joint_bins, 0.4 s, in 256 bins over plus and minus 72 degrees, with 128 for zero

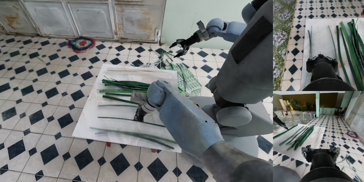R joints -112 76 72 135 19 -31 -38, 302 -335 142, 79 21 -57, 27 -96 1, 103. L joints -21 -43 74 -105 -136 20 -60, 499 162 52, 34 -1 -94, -5 -100 0, 2. Camera 448 457 722, 7 -59 -80, -99 -13 0

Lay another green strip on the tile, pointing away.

128 128 128 128 128 128 128 255 133 112 124 138 125 120 120 0
